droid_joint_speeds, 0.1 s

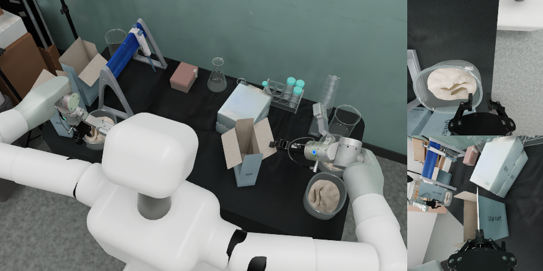R joints 95 71 -109 -95 115 48 25, 429 -170 224, 17 80 -57, 38 -59 -71, 1. L joints -89 101 112 -108 2 9 -66, 263 483 78, 6 1 -100, -100 -5 -6, 30. Camera -250 -233 1255, 50 23 -83, 42 -91 0

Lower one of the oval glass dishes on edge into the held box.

[0.00, 0.00, 0.00, 0.00, 0.00, 0.00, 0.00, 1.00, 0.01, -0.02, 0.03, 0.01, 0.00, 0.00, 0.03, 0.58]
